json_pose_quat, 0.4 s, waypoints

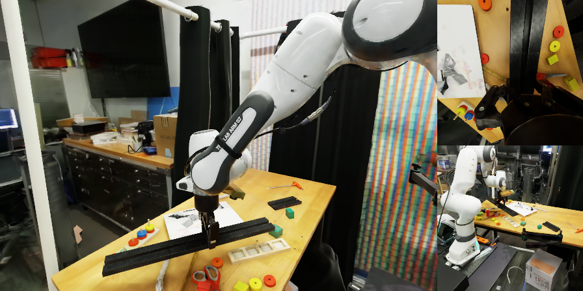R 573 113 92, -1 0 -100, -92 38 1, 63. Camera 118 473 539, 72 -65 -24, -68 -73 -3
{"arm": {"position": [0.573, 0.113, 0.092], "rotation": [0.003, 0.557, -0.831, -0.003], "gripper": 0.063}}

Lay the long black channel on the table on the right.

{"arm": {"position": [0.558, -0.040, 0.092], "rotation": [0.000, 0.620, -0.785, 0.002], "gripper": 0.024}}
